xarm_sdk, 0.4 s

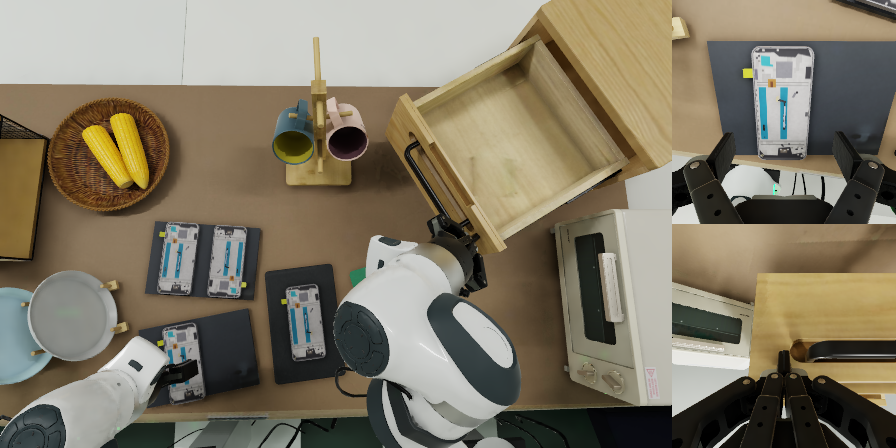R 534 -217 280, 35 -62 -70, 87 49 0, 0. L 305 339 99, 0 0 -100, 18 -98 0, 88. Camera 468 28 873, 16 -4 -99, -2 -100 3
right.set_servo_cartesian([533.7, -216.8, 280.3, 180.0, 45.3, 119.1])
right.set_gripper_position(4)
left.set_servo_cartesian([304.8, 338.6, 99.4, 179.7, 0.0, 10.1])
left.set_gripper_position(850)

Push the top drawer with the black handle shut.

right.set_servo_cartesian([531.4, -216.3, 278.9, 180.2, 44.6, 119.3])
right.set_gripper_position(0)
left.set_servo_cartesian([304.8, 338.6, 99.5, 179.7, 0.0, 10.1])
